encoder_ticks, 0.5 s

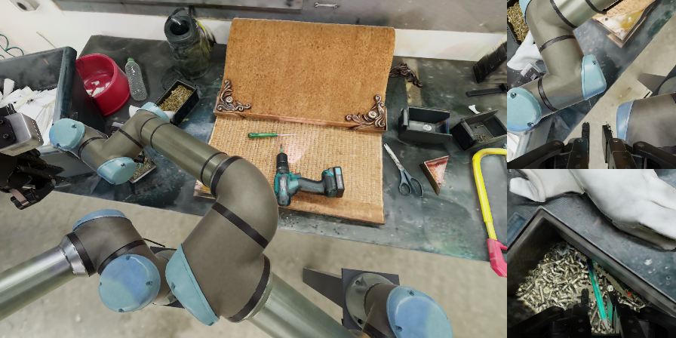R joints 150 -27 42 -113 -100 -112, 373 508 29, 22 3 -98, -14 -99 -6, 22. L joints 50 -146 110 -56 -76 -164, 185 413 394, 17 17 -97, -80 -56 -24, 16. Camera 85 3 767, 36 9 -93, 11 -99 -6
3752,1740,2522,764,910,778,22,2622,391,3296,1410,1186,188,16

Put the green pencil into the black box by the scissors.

3742,1750,2503,775,943,772,22,2622,391,3296,1410,1186,188,16
